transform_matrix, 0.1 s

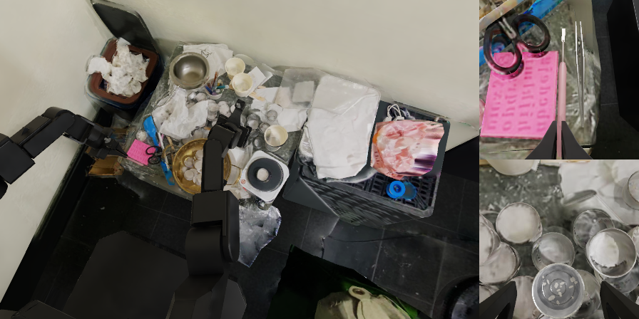R 661 -44 36, 58 -3 -82, -5 -100 0, 65. L 431 264 26, -1 -66 -75, -100 2 0, 3. Camera 293 -206 1062, 25 10 -96, 38 -92 0
right matrix: 0.816 -0.051 0.576 0.661 -0.043 -0.999 -0.028 -0.044 0.576 -0.002 -0.817 0.036; gripper: 0.065
left matrix: -0.019 -1.000 -0.012 0.431 -0.754 0.022 -0.656 0.264 0.657 -0.003 -0.754 0.026; gripper: 0.003

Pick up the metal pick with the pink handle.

right gripper: 0.066
left matrix: -0.039 -0.999 -0.029 0.428 -0.743 0.049 -0.668 0.255 0.668 -0.005 -0.744 0.016; gripper: 0.004
